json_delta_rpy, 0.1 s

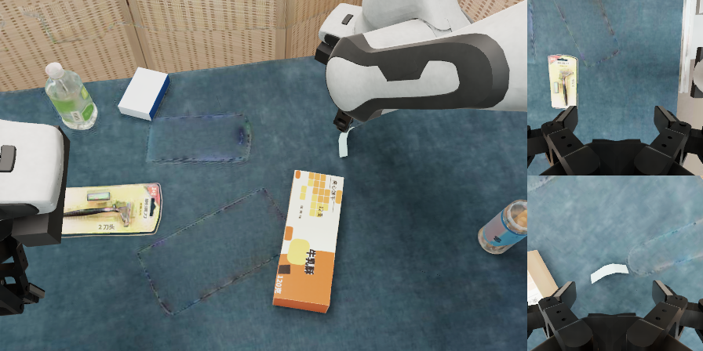R 620 -165 105, 6 3 -100, 79 -62 3, 85. L 329 258 324, 1 -1 -100, -100 -1 -1, 85. Camera 153 40 801, 45 -4 -89, -9 -100 0

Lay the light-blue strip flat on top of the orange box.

{"right": {"position": {"x": -0.2, "y": 0.3, "z": -1.5}, "rotation": {"roll": -0.3, "pitch": 0.3, "yaw": 3.0}}}
